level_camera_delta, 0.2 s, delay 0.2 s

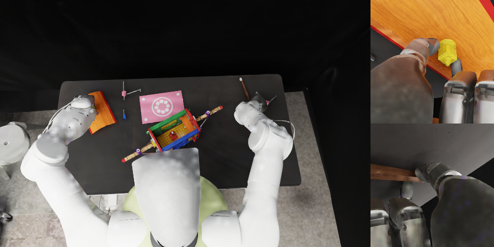R 351 1204 554, -11 91 39, -97 -1 -26, 13, tips -38 -82 196, -35 -101 195, -20 -74 103, 1 -77 96, 20 -84 87. L -440 1172 488, -9 100 -3, -48 -1 87, 28, tips -45 74 199, -43 110 199, -20 74 102, 0 76 96, 18 82 86. Camera 1217, 1 94 33, 100 -1 0

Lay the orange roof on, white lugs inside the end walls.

R500501500500500500487t501497498i501503498m500500500 L500501500501500500472t503506497i502495498m500500500
